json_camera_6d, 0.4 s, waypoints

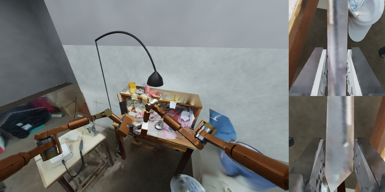R -10 308 760, -13 84 53, 11 -52 85, 15. L -80 307 770, 70 65 29, -12 51 -85, 10. Base. Camera 875, 0 -85 -52
{"right": {"position": [-0.010, 0.308, 0.760], "rotation": [-0.986, -0.167, 0.027, 0.111, -0.519, 0.847], "gripper": 0.015}, "left": {"position": [-0.080, 0.307, 0.770], "rotation": [0.700, -0.567, -0.434, -0.118, 0.507, -0.854], "gripper": 0.010}, "base": [0.000, 0.000, 0.000]}

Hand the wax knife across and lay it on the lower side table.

{"right": {"position": [-0.010, 0.308, 0.760], "rotation": [-0.986, -0.167, 0.027, 0.112, -0.519, 0.847], "gripper": 0.030}, "left": {"position": [-0.080, 0.307, 0.770], "rotation": [0.700, -0.567, -0.434, -0.119, 0.507, -0.854], "gripper": 0.000}, "base": [0.000, 0.000, 0.000]}
